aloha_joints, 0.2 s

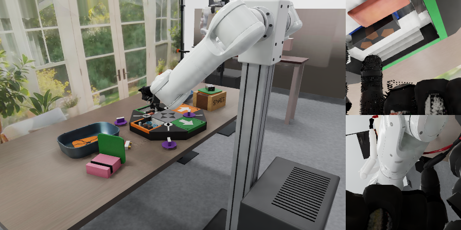R joints -33 -19 13 -107 -111 -5 -69, 333 -94 271, 36 54 -76, 51 -80 -33, 22, tips -7 -139 193, 4 -155 186, 0 -131 118, 8 -123 102, 20 -127 101. L joints 47 -75 -21 -70 61 22 -22, 549 -38 64, -2 -24 -97, 99 -10 0, 26, tips -30 144 189, -13 166 183, -19 132 96, -3 134 89, 8 132 78. Camera -325 938 550, 56 -73 -38, -79 -61 0
[0.820, -1.311, -0.358, -1.216, 1.056, 0.385, -0.376, 0.29, -0.030, 0.144, 0.189, -0.013, 0.166, 0.183, -0.019, 0.132, 0.096, -0.003, 0.134, 0.089, 0.008, 0.132, 0.078, -0.583, -0.339, 0.230, -1.862, -1.935, -0.092, -1.208, 0.25, -0.007, -0.139, 0.193, 0.004, -0.155, 0.186, 0.000, -0.131, 0.118, 0.008, -0.123, 0.102, 0.020, -0.127, 0.101]

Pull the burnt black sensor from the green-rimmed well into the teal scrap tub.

[0.792, -1.393, -0.363, -1.078, 1.049, 0.354, -0.332, 0.27, -0.030, 0.143, 0.189, -0.013, 0.166, 0.183, -0.019, 0.132, 0.096, -0.003, 0.134, 0.089, 0.008, 0.132, 0.078, -0.583, -0.339, 0.230, -1.862, -1.935, -0.092, -1.208, 0.28, -0.006, -0.139, 0.193, 0.004, -0.155, 0.186, 0.000, -0.131, 0.118, 0.008, -0.123, 0.102, 0.020, -0.127, 0.101]
